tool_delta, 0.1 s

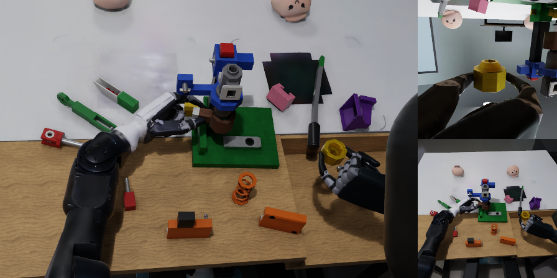R 321 710 448, -34 10 93, -94 1 -34, 39, tips -3 91 169, -5 148 186, -16 93 120, -33 96 122, -55 97 120. L 88 743 536, 99 -2 -14, 13 -3 99, 16, tips 0 114 157, 0 155 167, 8 104 106, 27 105 107, 46 109 110. Camera 849, 11 83 54, 99 -13 0

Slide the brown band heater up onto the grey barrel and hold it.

R500500500500500500461t500500500i500500500 L491500497499500499484i500501500
